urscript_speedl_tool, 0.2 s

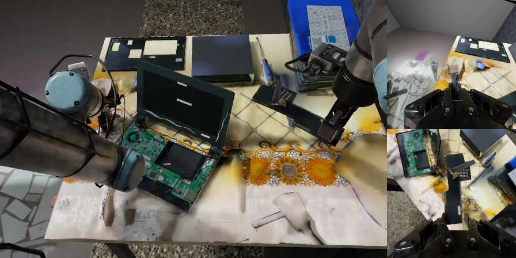R 248 539 379, -3 100 2, 66 0 75, 54. L -296 673 572, -14 82 56, 97 -1 25, 20. Camera 716, -5 81 59, 100 6 0

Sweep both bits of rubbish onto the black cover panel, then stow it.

speedl(in_tool([0.000, 0.000, 0.000, 0.00, 0.00, 0.00]), a=5) # right
rq_move(212) # right
speedl(in_tool([0.000, 0.000, -0.002, 0.00, 0.00, 0.00]), a=5) # left
rq_move(255) # left
